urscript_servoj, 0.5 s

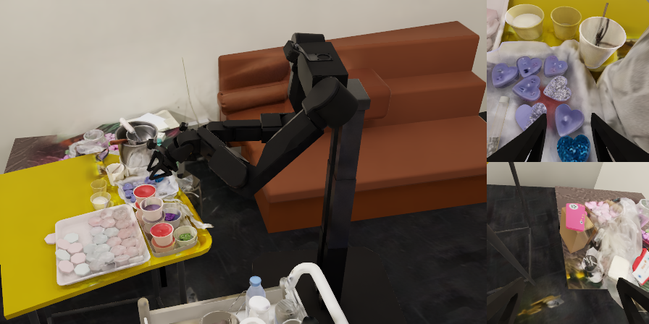R joints -5 8 0 -86 -1 0 35, 602 -267 -58, 83 -9 -56, -2 -99 13, 99. L joints 46 -3 -65 74 42 70 -41, 693 30 49, 76 11 -63, 20 -98 7, 46. Torso joints 13. Base. Camera 512 1689 1216, -7 -82 -56, -100 9 0
servoj([-0.0892, 0.1365, -0.0001, -1.4996, -0.0090, -0.0064, 0.6137]) # right
rq_move(2) # right
servoj([0.8009, -0.0576, -1.1276, 1.2921, 0.7345, 1.2243, -0.7096]) # left
rq_move(137) # left
set_torso([0.013])
set_base([0.000, 0.000, 0.0000])

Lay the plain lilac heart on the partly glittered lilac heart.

servoj([0.7831, -0.0360, -1.1026, 1.2430, 0.7464, 1.1902, -0.6656]) # left
rq_move(135) # left
set_base([0.000, 0.000, -0.0004])
